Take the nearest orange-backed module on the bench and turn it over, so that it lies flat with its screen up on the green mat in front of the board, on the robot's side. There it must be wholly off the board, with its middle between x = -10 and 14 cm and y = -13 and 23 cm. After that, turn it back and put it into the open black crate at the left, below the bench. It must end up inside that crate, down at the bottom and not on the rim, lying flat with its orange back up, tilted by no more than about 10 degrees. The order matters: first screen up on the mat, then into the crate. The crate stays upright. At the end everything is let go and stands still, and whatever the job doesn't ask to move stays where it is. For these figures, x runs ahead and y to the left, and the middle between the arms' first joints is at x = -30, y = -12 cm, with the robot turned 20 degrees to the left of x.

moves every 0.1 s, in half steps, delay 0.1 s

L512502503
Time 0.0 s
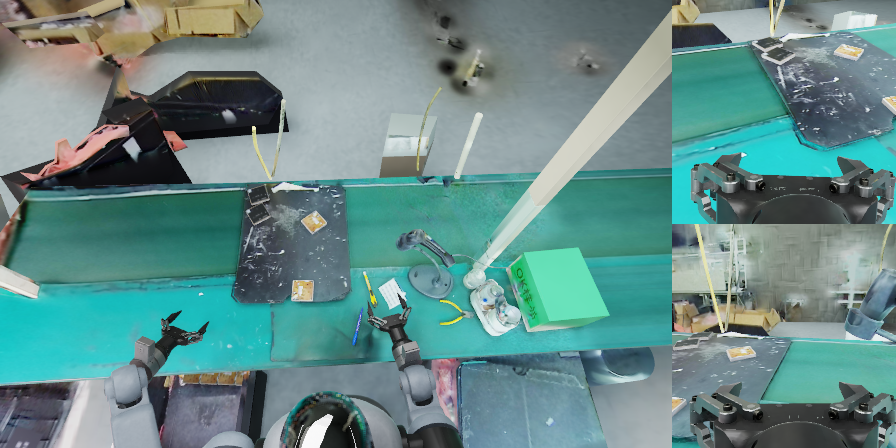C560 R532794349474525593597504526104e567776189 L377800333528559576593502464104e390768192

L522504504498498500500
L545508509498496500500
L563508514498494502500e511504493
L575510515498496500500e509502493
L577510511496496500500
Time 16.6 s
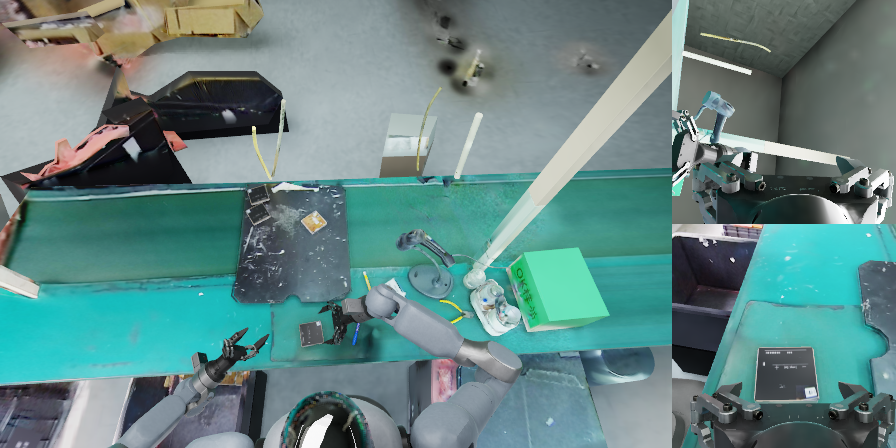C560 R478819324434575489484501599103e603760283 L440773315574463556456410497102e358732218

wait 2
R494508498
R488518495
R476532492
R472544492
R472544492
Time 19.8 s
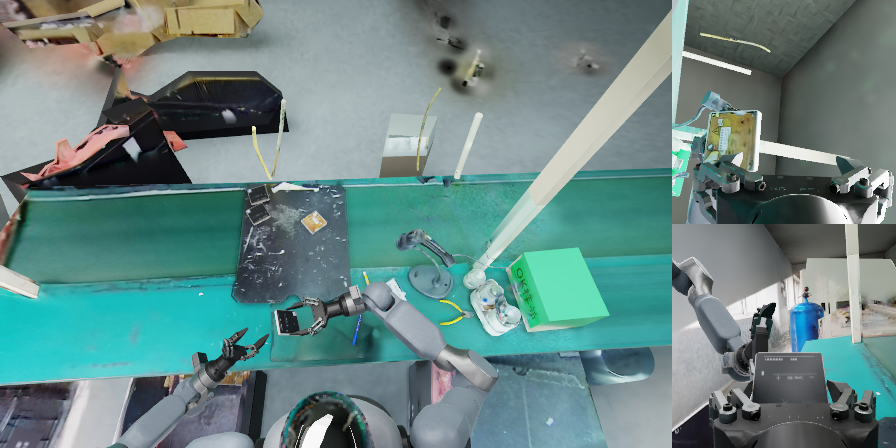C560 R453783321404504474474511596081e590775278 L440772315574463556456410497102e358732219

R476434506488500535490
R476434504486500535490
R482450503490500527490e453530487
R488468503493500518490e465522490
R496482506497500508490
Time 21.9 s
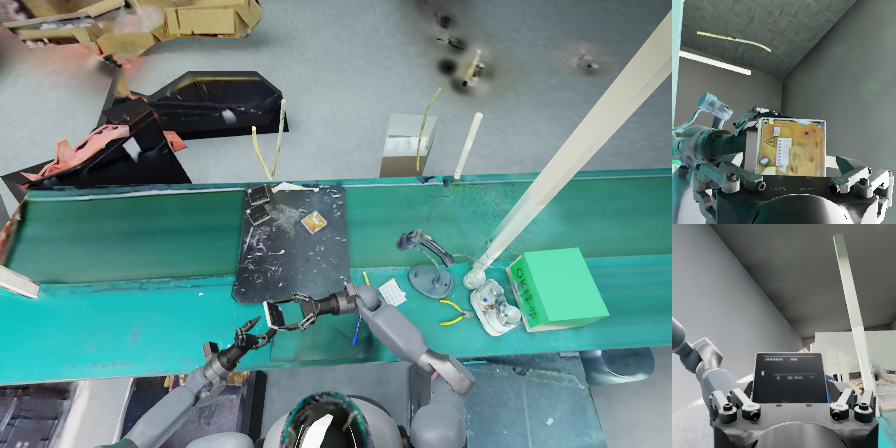C560 R447766322408472474469513594081e577783276 L449768322574463557457410497102e360736220

L509492509502500500466e497498514
L506498500502500500466
L502498500500500500474
L500500498500500500488
L500500498500500500488
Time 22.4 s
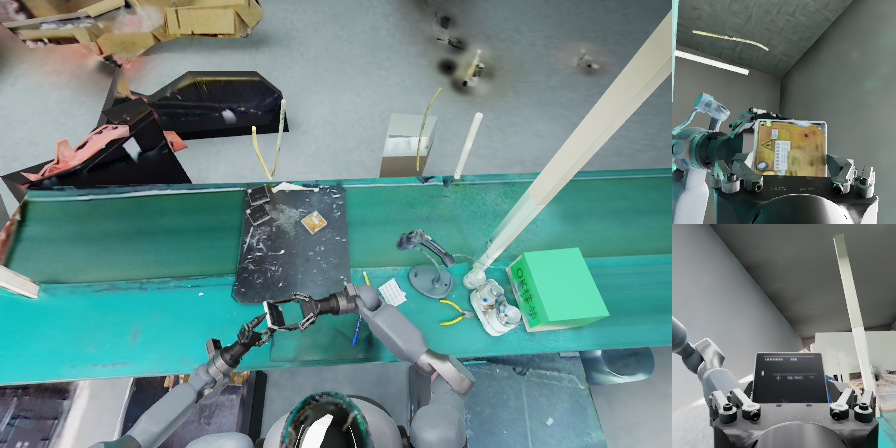C560 R447766322408472474469513594081e577783276 L451767324573462556457410496080e360737221

L502500500500500500488
R500502500500500500523 L500500500
R500502500500500500523
R502502500500500500519
R504502500500500500506
R506504502 L492504493
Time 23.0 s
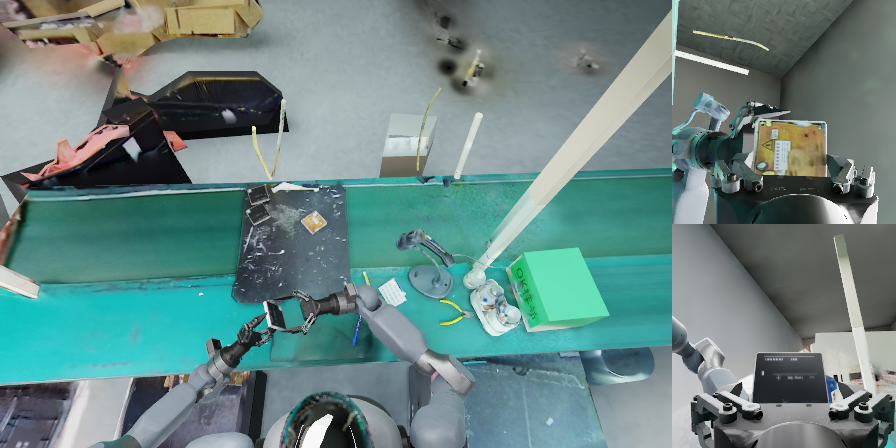C560 R447766322408472474469513594102e577783276 L451767324573462556457410496080e359737221

R510504503 L485508487
R516506505 L468522476496500506490e487456507
R522508508 L454530467493498510490e483438507
R522512508 L446534466491498517490
R524512508 L450536464487498519490
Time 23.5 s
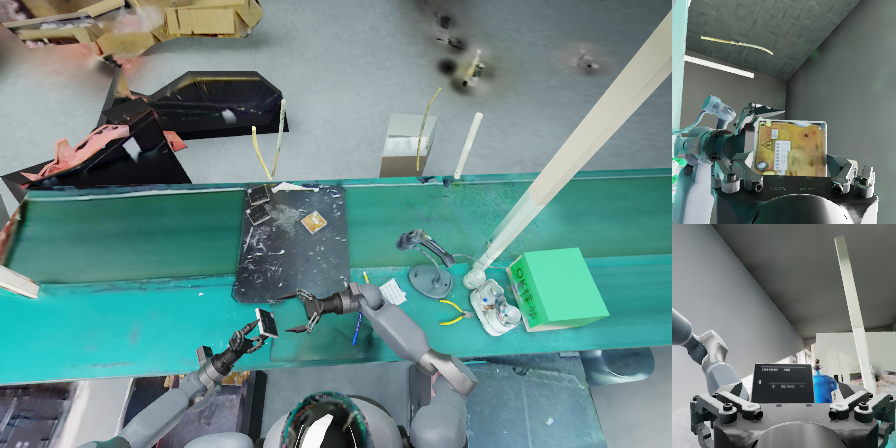C560 R451766323408472473469513594103e579782275 L444770319574467558461408498080e357727222

R524510508 L448536464482496523490
R523510510 L450536464480496525490
R522512508 L450534464480496527490
R524512508e520488503 L452534463482496527490
R518510505e520488505 L452534463482496527490
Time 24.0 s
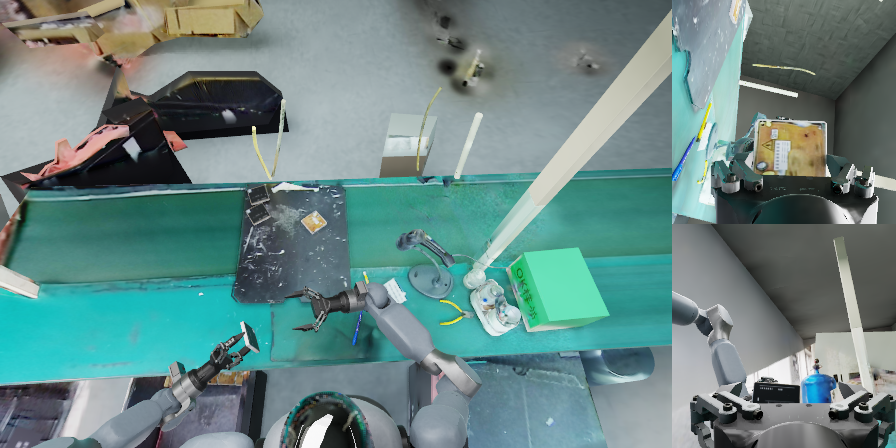C560 R456768324408472474469513594103e581781275 L430779310577493564482402511080e355703227

R512508503 L450536464480494527490
R504504500 L450536464480494527490
R502504500 L450536462480496527490
L450536462480496527490
L448536462480496527490
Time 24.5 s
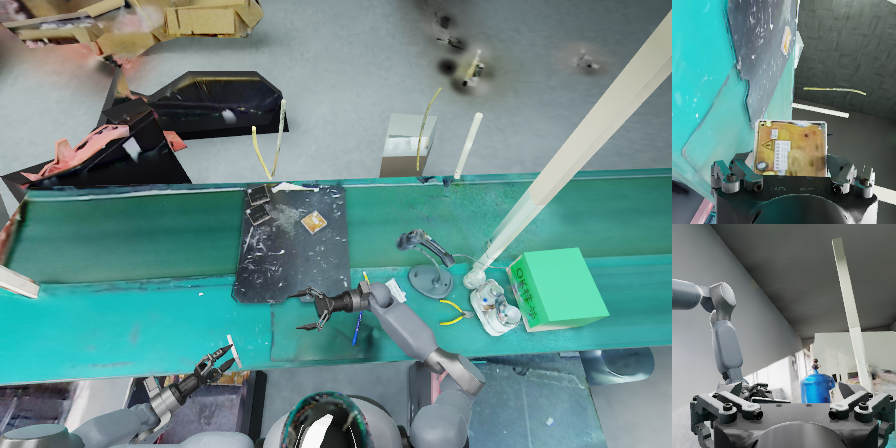C560 R458769325408472474469513594103e584779276 L417788301572522566505404527080e359682235

L448536462480496525490
Re511490509 L448536464480494527490
Re511488511 L448536462480494527490
L450532462482496527490
L448534462482496527490
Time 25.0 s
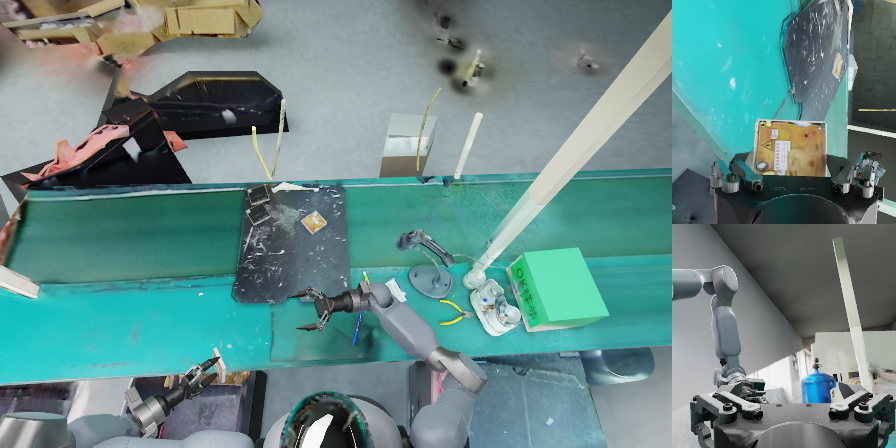C560 R458769325408472474469513594103e585778277 L403797292560549563526414543080e365669241

L448534464480494527490
L448534462480494527490
L448532462480496527490
L450536462482496525490e512480497
L452536465482494525490e507486488
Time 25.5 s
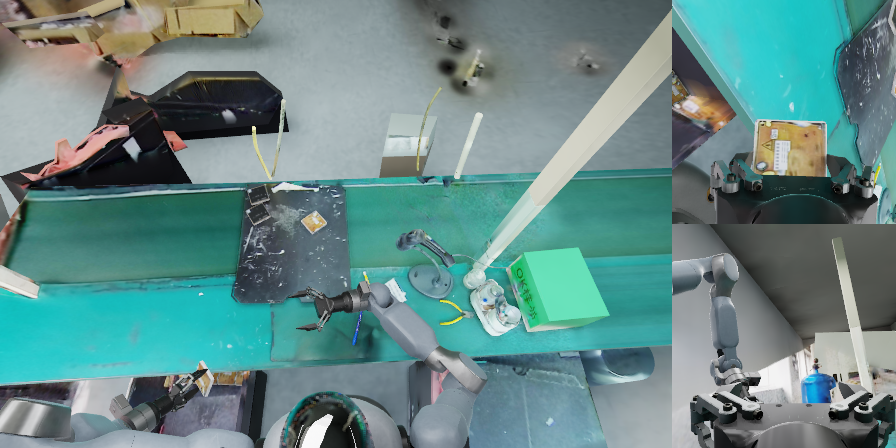C560 R458769325408472474469513594103e585778277 L390807283543572554543431558080e370662245

Re509490509 L458538467484494523490
Re509490509 L464542469487496521490
L472550466487496519490
L478556468487496517490e481522479
L482558469487498517490e478530472
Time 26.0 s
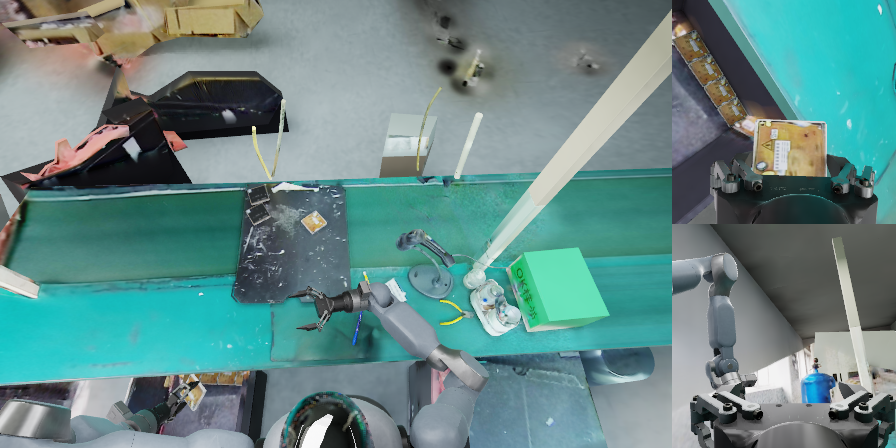C560 R458769325408472474469513594103e586777278 L380817275526585546552447567080e370662245

L482556473489498515490
L482556473489496515490
L482558471489496517490
L482560471489498517490e476546476
Re508490507 L484560469489498515490e474550472
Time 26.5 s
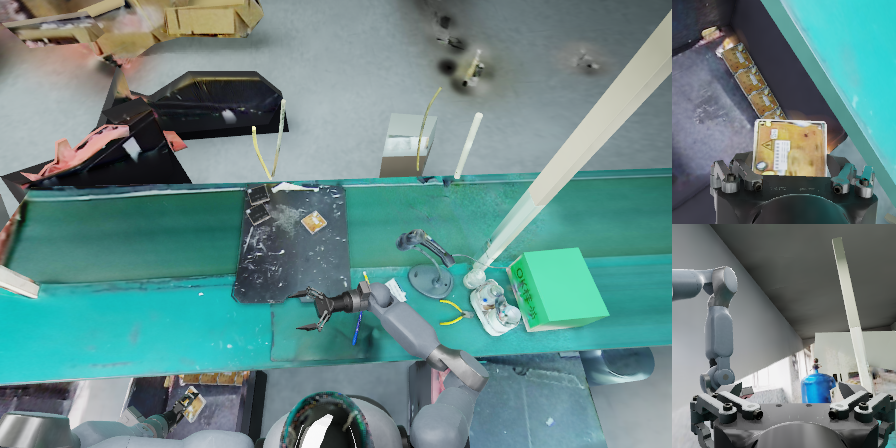C560 R458769325408472474469513594103e586777278 L374834265509593535558466574080e364672240

Re507490509 L480558473491496515490
L476558472489496517490
L478558470489498517490
L478558472489498517490
L487536483493498510490
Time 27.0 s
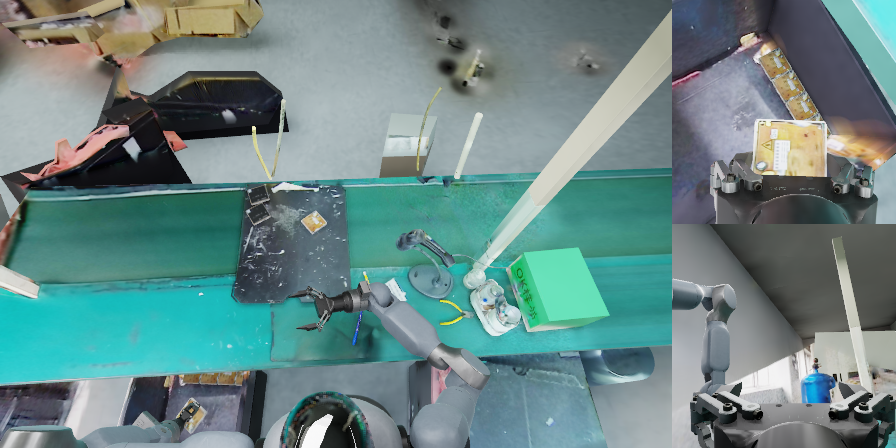C560 R458769325408472474469513594103e587776279 L370847258496596527559481578080e358684235

L489530487495498508490
L481534483493498512490
L487538481493498510490
L488520493498500506490
L489516491498500506490
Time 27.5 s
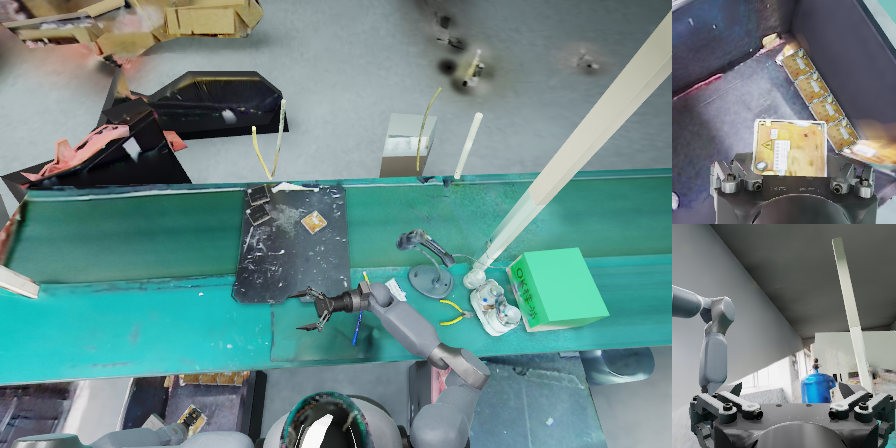C560 R458769325408472474469513594103e587776279 L367857253486597520559491580080e356696231

L487518491495500508490
Re508492507 L493520489496498506490
Re507490509 L490514495
L490512493498500504490
L490512493496500506490
